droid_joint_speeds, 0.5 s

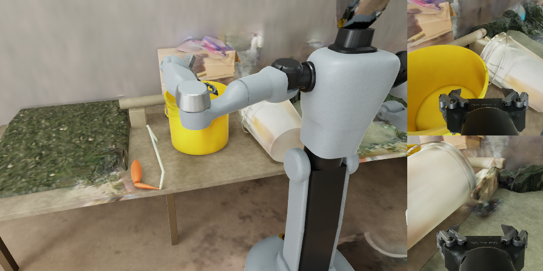R joints -111 61 56 121 24 -19 -37, 359 -285 125, 77 45 -46, 48 -88 -5, 91. L joints 153 -25 -117 -109 -59 28 58, 383 385 327, 54 -59 -60, -71 -70 6, 90. Camera -786 654 809, 84 -17 -51, -21 -98 -1

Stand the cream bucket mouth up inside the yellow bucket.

[0.14, -0.07, -0.14, -0.14, -0.01, 0.09, -0.04, 0.37, 0.01, 0.25, -0.05, 0.13, 0.04, 0.02, 0.11, 0.37]
